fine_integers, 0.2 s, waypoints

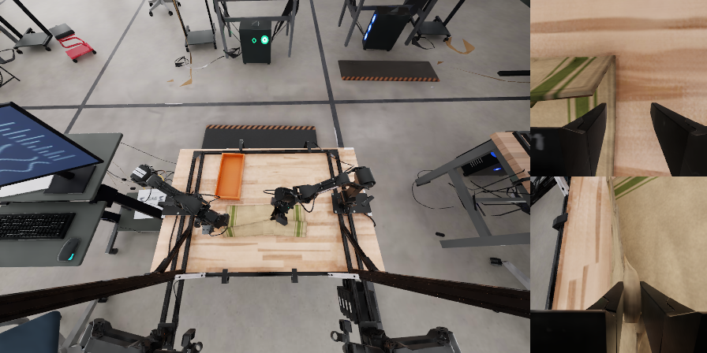R -98 -35 93, -41 63 -66, 84 -1 -54, 12. L -135 264 68, -23 -16 -96, -1 99 -16, 35. Camera -288 -9 1029, 42 1 -91, -1 -100 -2
-9798,-3545,9326,-17906,-14353,-931,1182,-13463,26438,6782,-188,-28970,2362,3542

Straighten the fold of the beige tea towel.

-9264,-3561,8692,-17877,-14192,-740,510,-13461,26442,6781,-172,-28968,2346,3620
